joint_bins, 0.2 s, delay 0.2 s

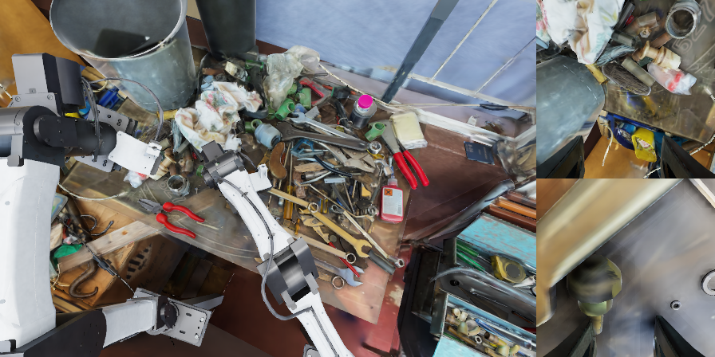R joints 48 157 149 -82 4 95, 348 146 13, 5 -5 -100, -72 -69 0, 40. L joints 20 89 104 -76 0 117, 330 354 297, 45 18 -88, -89 15 -43, 52. Camera 154 0 753, 36 11 -93, 28 -96 -1

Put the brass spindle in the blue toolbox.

128 129 130 127 128 127 23 128 128 128 128 128 128 135
